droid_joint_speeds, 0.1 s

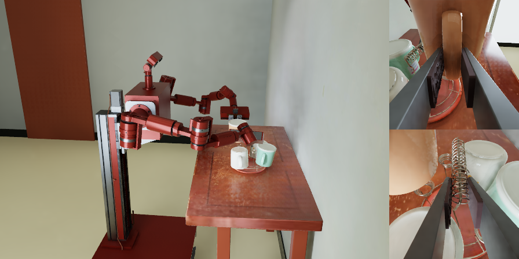R joints -7 74 3 -59 126 49 -56, 576 -29 149, 13 81 -58, 99 -16 0, 15. L joints 18 61 -28 -87 -117 48 43, 510 82 195, 9 -95 -31, -99 -10 1, 16. Torso joints 580. Base. Head 0 42. Camera 493 -1776 854, -11 93 -34, 99 11 0

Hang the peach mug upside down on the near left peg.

[0.00, 0.00, 0.00, 0.00, 0.00, 0.00, 0.00, 1.00, 0.21, 0.12, -0.04, 0.27, -0.04, 0.01, 0.40, 1.00, 0.000, 0.000, 0.000, 0.00, 0.00, 0.00]
